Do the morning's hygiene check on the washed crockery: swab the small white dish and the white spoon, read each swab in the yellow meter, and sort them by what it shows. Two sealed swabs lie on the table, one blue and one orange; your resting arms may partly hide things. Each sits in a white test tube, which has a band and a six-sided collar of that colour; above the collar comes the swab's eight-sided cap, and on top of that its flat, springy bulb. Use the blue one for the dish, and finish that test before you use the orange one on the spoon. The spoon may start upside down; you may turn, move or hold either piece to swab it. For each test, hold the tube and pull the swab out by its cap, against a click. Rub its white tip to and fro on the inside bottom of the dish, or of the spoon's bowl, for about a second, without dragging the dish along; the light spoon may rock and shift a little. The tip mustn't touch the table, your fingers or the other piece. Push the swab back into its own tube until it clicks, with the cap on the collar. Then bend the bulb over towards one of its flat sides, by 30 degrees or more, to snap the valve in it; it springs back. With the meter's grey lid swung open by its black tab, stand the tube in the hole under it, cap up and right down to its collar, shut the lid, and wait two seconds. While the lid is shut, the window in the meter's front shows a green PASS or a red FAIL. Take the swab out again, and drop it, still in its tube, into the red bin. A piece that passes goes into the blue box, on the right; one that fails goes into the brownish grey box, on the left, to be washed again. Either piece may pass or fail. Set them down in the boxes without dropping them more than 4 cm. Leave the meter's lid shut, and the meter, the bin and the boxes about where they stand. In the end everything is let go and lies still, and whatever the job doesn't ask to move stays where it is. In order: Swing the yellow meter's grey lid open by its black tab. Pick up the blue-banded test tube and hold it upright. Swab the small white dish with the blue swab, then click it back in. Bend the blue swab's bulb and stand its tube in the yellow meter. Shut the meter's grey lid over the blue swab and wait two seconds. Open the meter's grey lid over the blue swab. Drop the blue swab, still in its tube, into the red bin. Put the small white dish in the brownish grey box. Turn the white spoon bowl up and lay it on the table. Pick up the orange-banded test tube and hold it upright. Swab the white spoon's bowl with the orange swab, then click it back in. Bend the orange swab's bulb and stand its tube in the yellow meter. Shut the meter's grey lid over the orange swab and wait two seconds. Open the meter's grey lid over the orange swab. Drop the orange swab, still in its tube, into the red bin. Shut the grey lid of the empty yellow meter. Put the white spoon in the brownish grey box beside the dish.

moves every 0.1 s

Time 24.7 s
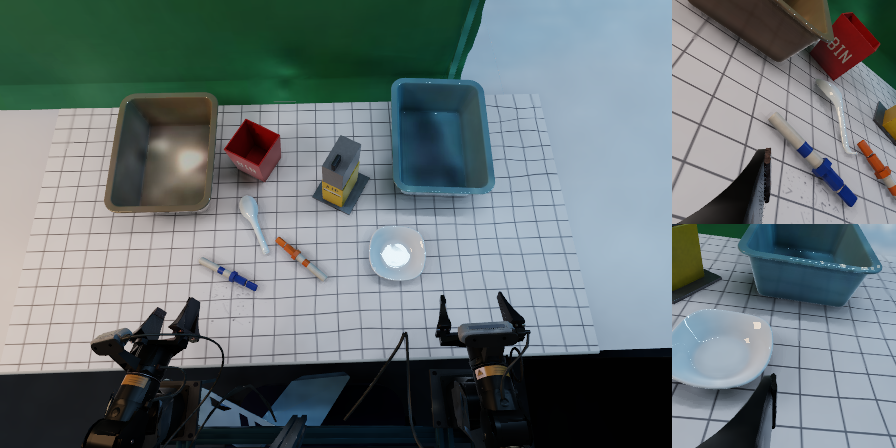C571 R564693275499535594599490505100 L424694270515537592581442510100

R497500502496499500460 L500501501497501503460
R495500504492497501460 L501501502494502505460
R489497507486495501460 L502502503489505510460
R486493511483494502460 L502501504486507513476
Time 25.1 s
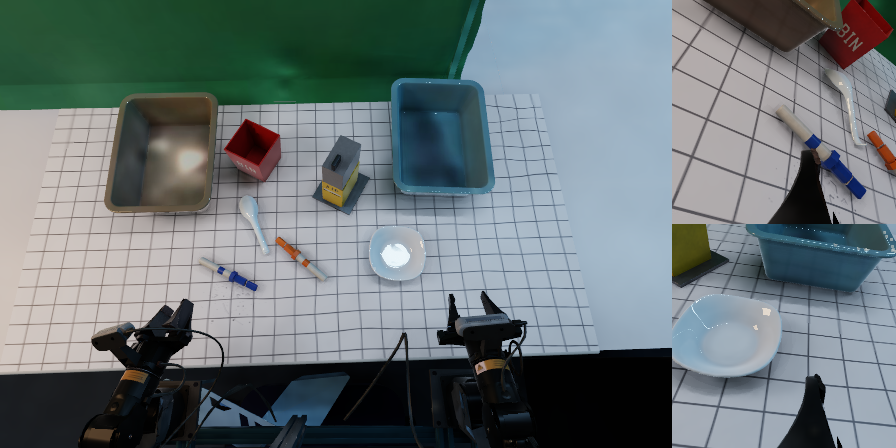C571 R562694276495546589599491510045 L425695270515546588584448513050

R481493514480493501460 L503502505486510516489
R478494516479492501469 L503504506486512518500
R472494520479492500485 L503504506487513518500
R469493523479493498500 L503504506488514517500
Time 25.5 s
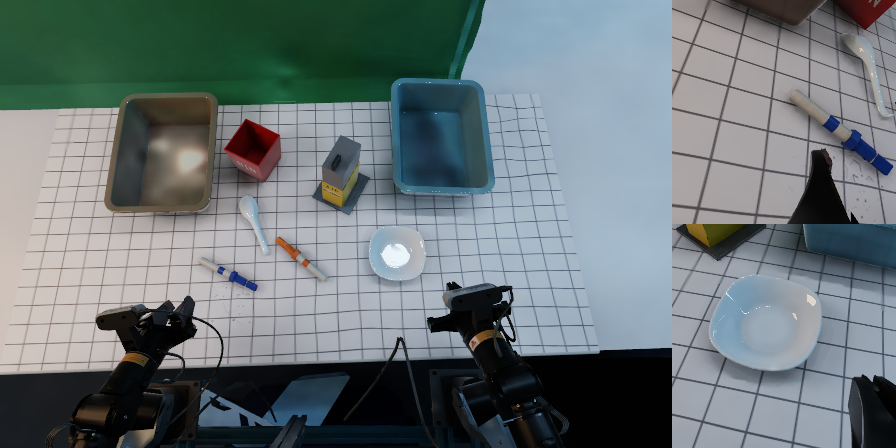C571 R553692281486566573597497522002 L425696272515562577594467509043

R478494519486497498500 L503503504492511512500
R479494520489498497500 L503503504494510510500
R475495522490499496500 L503503504494509509500
R469493526489499495500 L503502505493510509500
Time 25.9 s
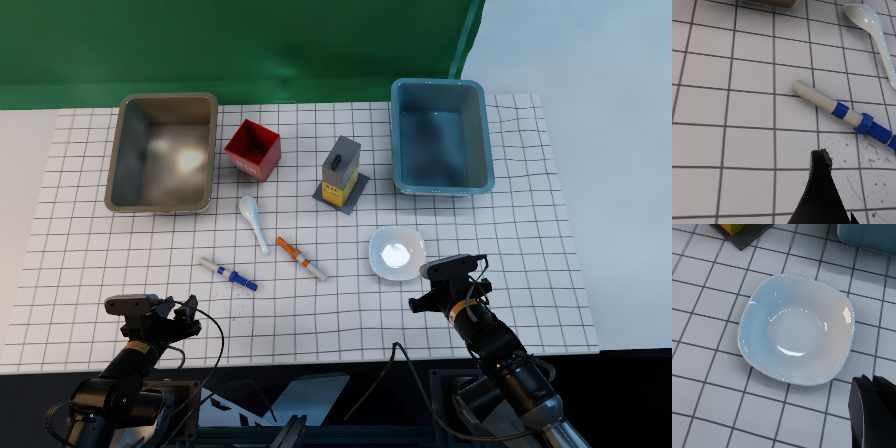C571 R544690287486577562597498525002 L426697273515570570598480499043

R478494520493500496500 L502501504495507507500
R478494520495502496500 L502502504495508507500
R475494522496503496500 L502502504494508507500
R469492527496504496500 L503503505494511509500
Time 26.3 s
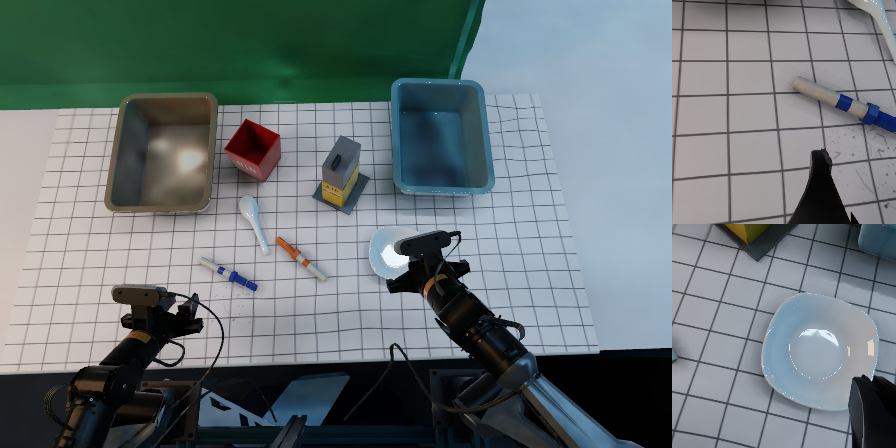C571 R535688293489582556597496524002 L426698274515575564599488491043

R478494521498503496500 L502502503496508507500
R477495521499505496500 L502502503496508507500
R475493523501507496500 L502502504495509507500
R469492528502508496500 L503503505494512509500
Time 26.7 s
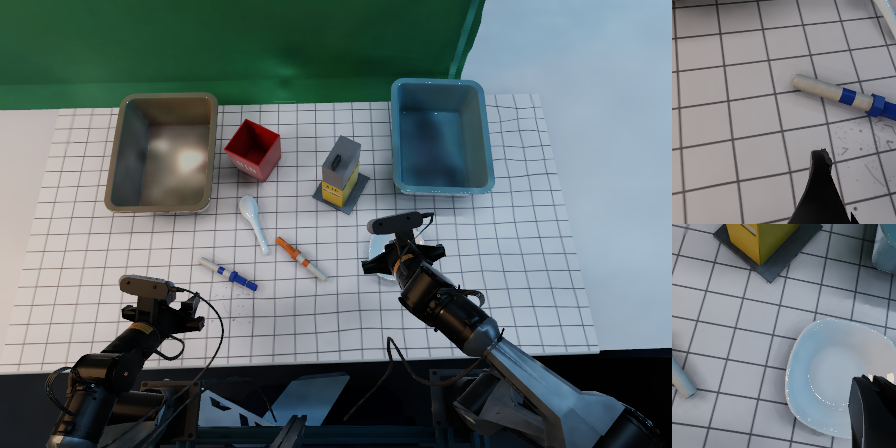C571 R526687300496583555598493519002 L426699276514579559598496482043

R478494521502506497500 L503502504496510507500
R478494522503507498500 L502502503496509506500
R475493524505509498500 L503503503496511507500
R470491528507511498500 L503503504495513509500
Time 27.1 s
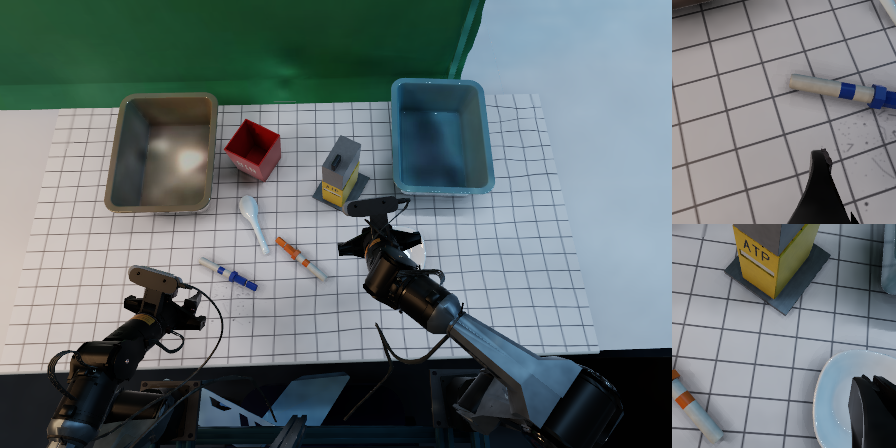C571 R517685307501582558599491511002 L427699277514583554596502472043

R478493521505509498500 L502502504496510506500
R478493521507510499500 L502503504496510507500
R476492524508511499500 L503504504495512508500
R472491527510512500500 L503503505495513508500
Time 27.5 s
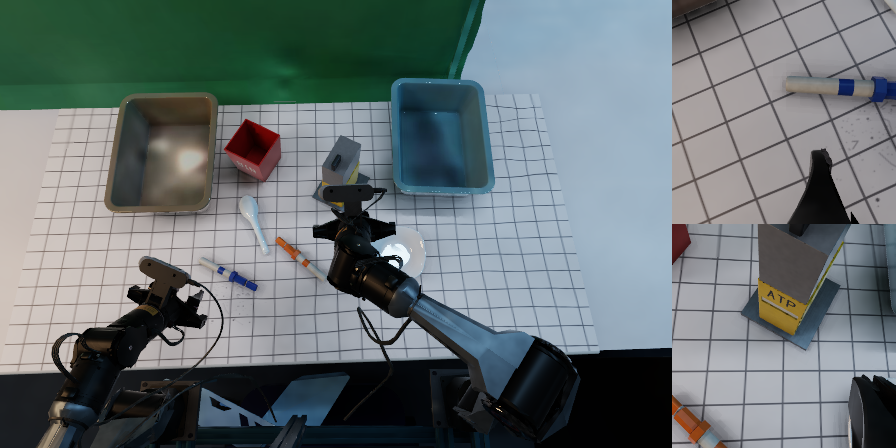C571 R507684314507577563600491499002 L427700278514586549592508461043

R470490528512513502500 L503504505495516509500
R469490528513515503500 L504504505494518509500
R475491523511512503500 L503504504495515508500
R480492520511511503500 L503504504495516508500
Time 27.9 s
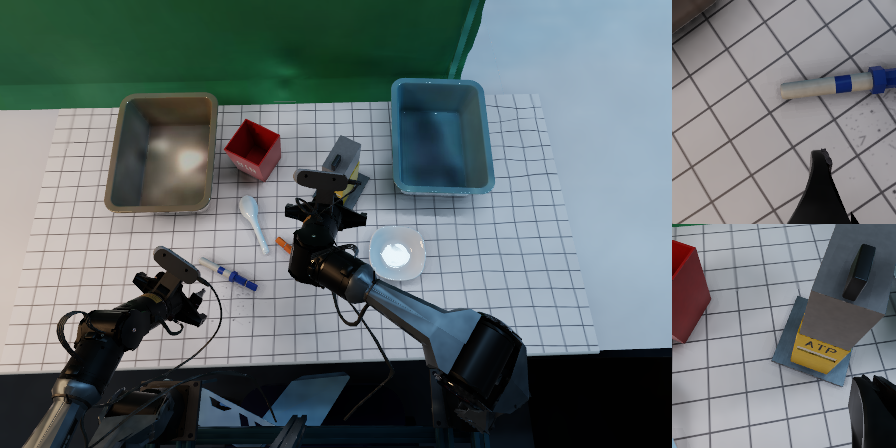C571 R497682322513570570599497485002 L428701280513590542582514445043

R482492519511510503500 L504505505494519509500
R488494514508508501500 L504505506494522510500
R495495508505504500500 L504506507494523511500
R500496504502502499500 L504506506494523510500
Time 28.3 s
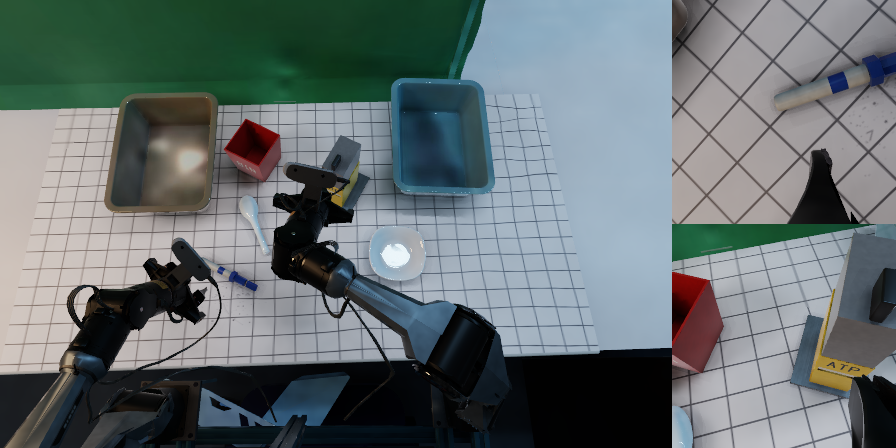C571 R493681325516566573597501478002 L429703282512594533566517427043

R501497503 L504506506494524510500
R501497502 L504506506494524510500
R501498502 L505506506493524509500
R501498502 L505506506493524509500
